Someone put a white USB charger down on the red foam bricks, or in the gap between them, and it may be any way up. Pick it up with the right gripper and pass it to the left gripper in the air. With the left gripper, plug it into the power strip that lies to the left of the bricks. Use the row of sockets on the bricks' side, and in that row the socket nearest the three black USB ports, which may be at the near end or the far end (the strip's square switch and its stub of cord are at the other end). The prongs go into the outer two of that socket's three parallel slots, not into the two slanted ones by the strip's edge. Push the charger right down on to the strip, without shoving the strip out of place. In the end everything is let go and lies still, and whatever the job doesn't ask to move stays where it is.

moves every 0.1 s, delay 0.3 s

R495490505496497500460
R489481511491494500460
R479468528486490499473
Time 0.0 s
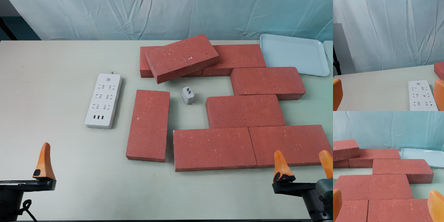C563 R574612279501519598600502498100 L422599280496498600599516504100

R472461542482488497493
R467467555482487496500
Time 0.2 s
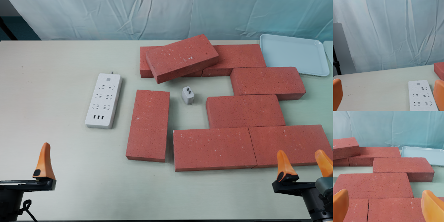C563 R573611281499524597600503501065 L422599280496498600599516504100

R464476561483488496500
R461494562484489496500
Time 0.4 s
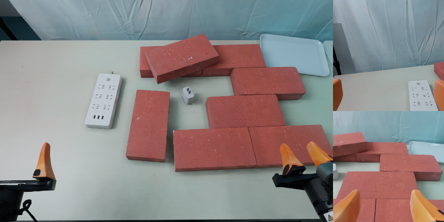C563 R568605286492535593600502507058 L422599280496498600599516504100

R459503561485489496500
R457514558486489496500
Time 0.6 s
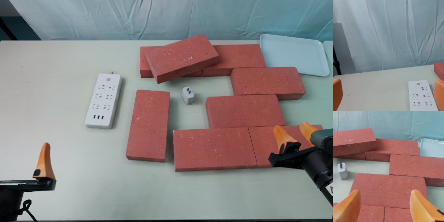C563 R563600296487545588599502514058 L422599280496498600599516504100

R456519557487490495500
R455528552488490495500
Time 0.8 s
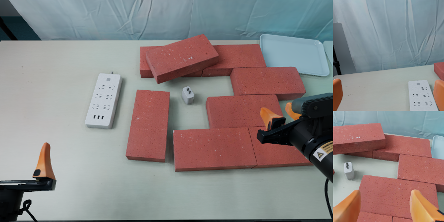C563 R556601306482554582598501520058 L422599280496498600599516504100

R455533549489491496500
R456540543489491495500
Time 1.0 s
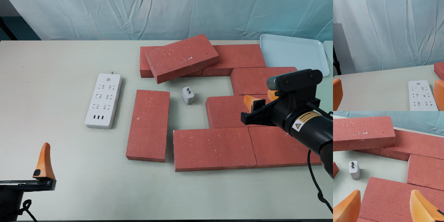C563 R549605316479562576597501526058 L422599280496498600599516504100

R455543540490492495500
R455547535490492496500
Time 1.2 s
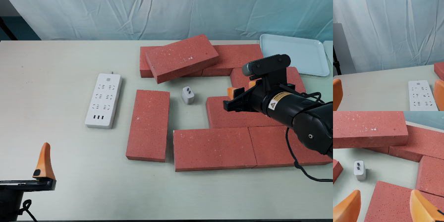C563 R541611324477568570595500531058 L422599280496498600599516504100

R457550531491492496500
R465544523492494496500
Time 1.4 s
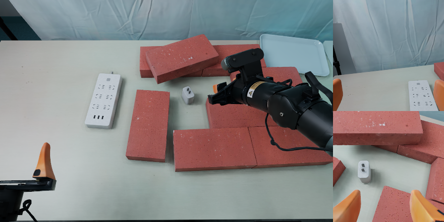C563 R534619331476573564594500535058 L422599280496498600599516504100

R472536517494495497500
R484519510497497498500
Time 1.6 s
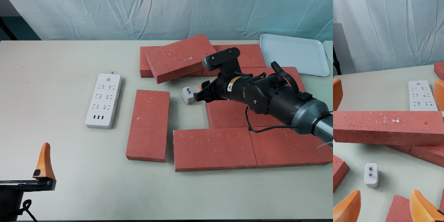C563 R526628336475578558592500540058 L422599280496498600599516504100

R492508505
R497501503
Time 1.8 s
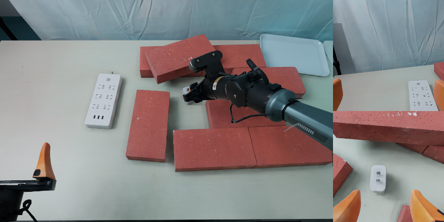C563 R522635338475581554590500543058 L422599280496498600599516504100

R497499502
R498499502
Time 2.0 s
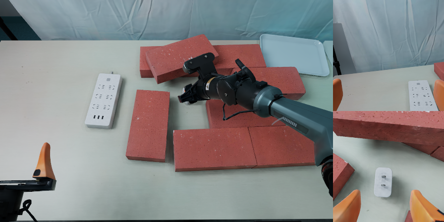C563 R520637339475581553590500543058 L422599280496498600599516504100

R498499502
R498499501
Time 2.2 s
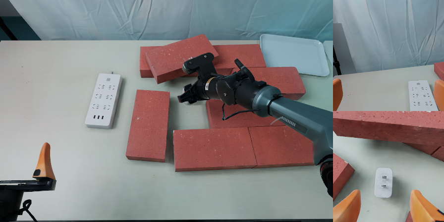C563 R520637339475581553590500543058 L422599280496498600599516504100

R499500500
hold
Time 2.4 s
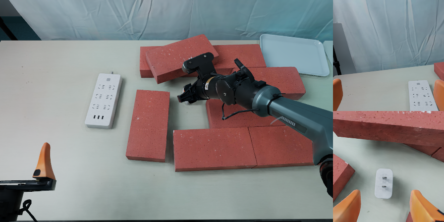C563 R520637339475581553590500543058 L422599280496498600599516504100

hold
hold
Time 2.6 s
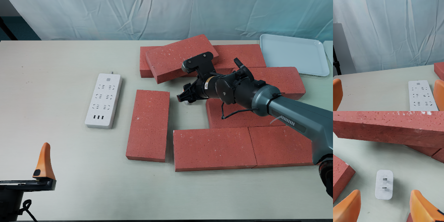C563 R519637339475581553590500544058 L422599280496498600599516504100

R498508504
R496516507500501500500
R494524510
R493525512501502501500
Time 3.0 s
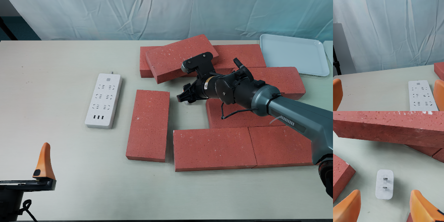C563 R519637340475582552590499544058 L422599280496498600599516504100

R494519511502502502500
R494514511502501502500
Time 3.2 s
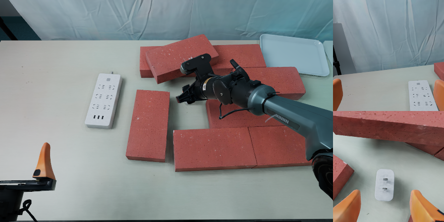C563 R519642341476582551590499543058 L422599280496498600599516504100

R494511512
R495509511
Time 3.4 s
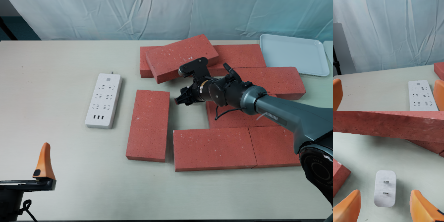C563 R518647342477583551590499543058 L422599280496498600599516504100

R495507509
R496505508
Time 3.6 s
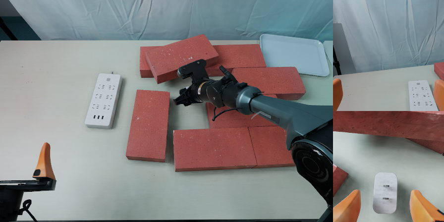C563 R517649343477582552591499542058 L422599280496498600599516504100

R497502506
R497502506
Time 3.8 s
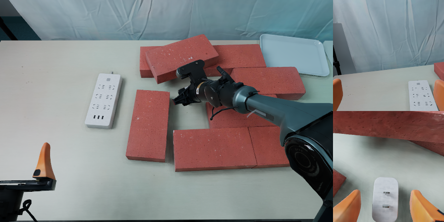C563 R517651345476582552591499542058 L422599280496498600599516504100

R497503506
R497503507
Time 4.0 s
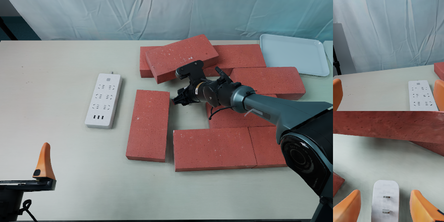C563 R516652345476582552591499542058 L422599280496498600599516504100

R498502506502501501494
R498500505502501501494
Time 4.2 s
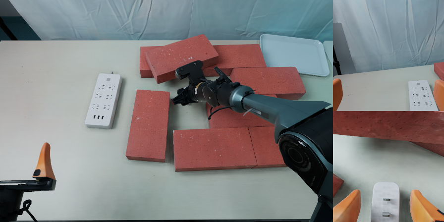C563 R516653346476582552591499542058 L422599280496498600599516504100

R498499504502501501489
R498498503501500501492
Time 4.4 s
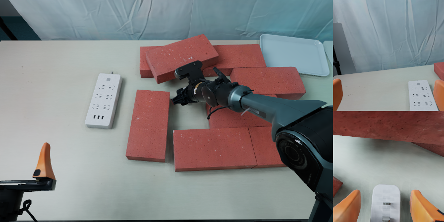C563 R516654346477582552590499543055 L422599280496498600599516504100

R498498502501500501460
R498498502501500501460
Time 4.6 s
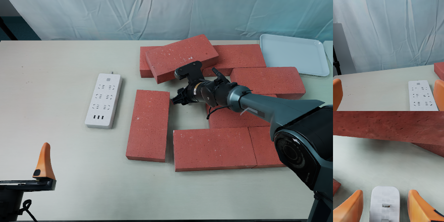C563 R516654347477582552591499542048 L422599280496498600599516504100

R499498502501501501471
R499498501501501501473
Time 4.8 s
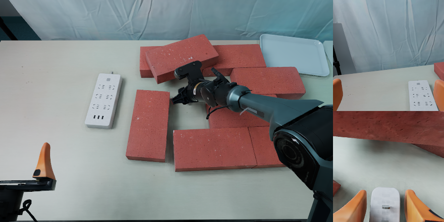C563 R516654347477582552591498542029 L422599280496498600599516504100

R499499501501501501473
R499499501501500501473
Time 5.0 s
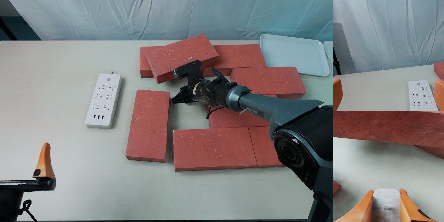C563 R516654347477582553591498542027 L422599280496498600599516504100

hold
hold
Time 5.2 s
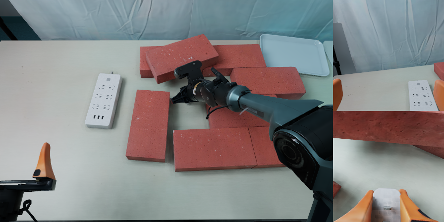C563 R515654347477582553591499541028 L422599280496498600599516504100

hold
hold
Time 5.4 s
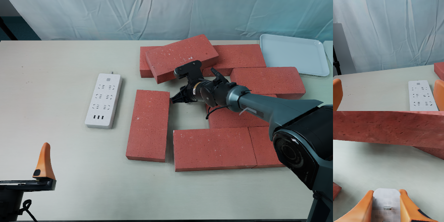C563 R515654348476581553591499542028 L422599280496498600599516504100

R503489494 L501502503495500493460
R506478488 L502504506491501486460
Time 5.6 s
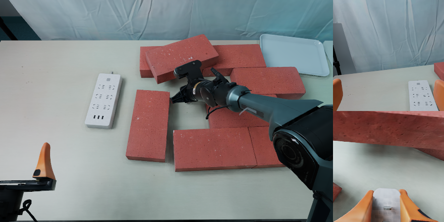C563 R515654348476581553591499542028 L422599280496498600599516504100

R510460476496504503490 L508507511482502475467
R512447467493508507490 L513508514476502465486
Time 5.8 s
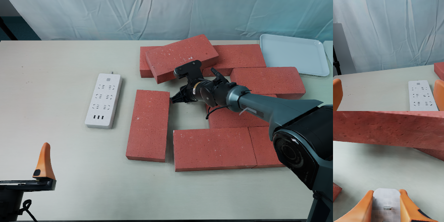C563 R515654347476581553591499542028 L422599280496498600599515504085

R508456463486516514490 L520510516472502460495
R505470463479522520490 L525511516471501458500
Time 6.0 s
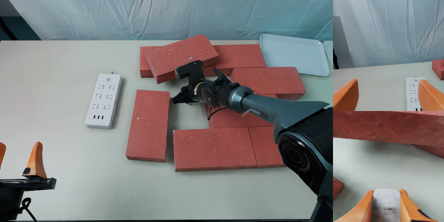C563 R516649344476581553591500541028 L423601281497507600600505503056

R500485465474526524490 L532511517470501458500
R496491466472528526490 L537509517470500458500
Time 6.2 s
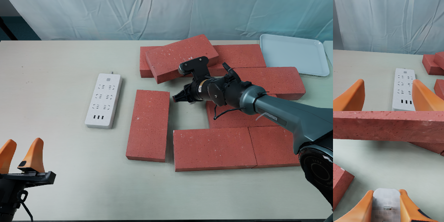C563 R517639339474582551593508535028 L425602284501523597599484502052

R490492469472527527490 L542506517469500459500
R486492471472527528490 L546504517469500459500
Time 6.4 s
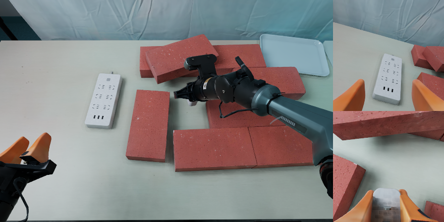C563 R518636334470585543595523519028 L430604287509538592592462507052

R481489474472526529490 L551501517468500459500
R478487476472525530490 L554499518468500460500
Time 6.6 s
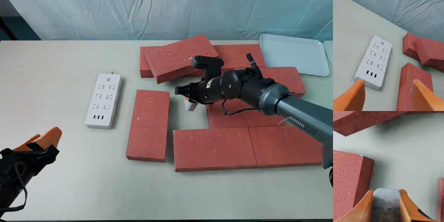C563 R516635329464586536592538499028 L436606290518550585581444515052

R475479479472523531490 L556495519468500460500
R474473481473522532490 L557492520467500460500
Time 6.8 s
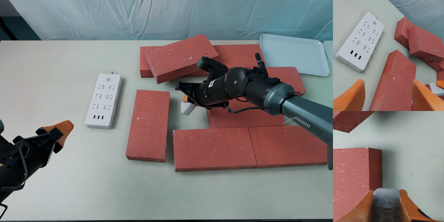C563 R513635325456585529584550479028 L443606293531558575567431526052

R473464484473520533490 L558488522467501461500
R473459487473519534490 L558486524467501461500
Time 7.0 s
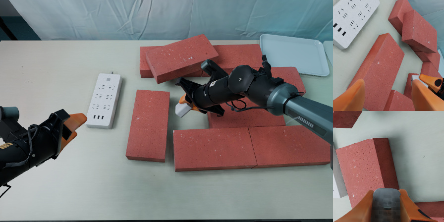C563 R510633322446581524570558459028 L452606296544563564550424540052

R475452491473518535490 L557484527467501461500
R476447493473517536490 L556481529467501460500
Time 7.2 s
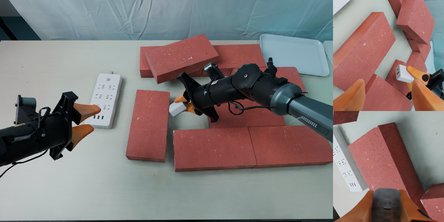C563 R505628320436574521553562442028 L461605300558563552533423555052

R481451495478513532490 L546482525472502466500
R486457497483509527490 L536484521478502472500
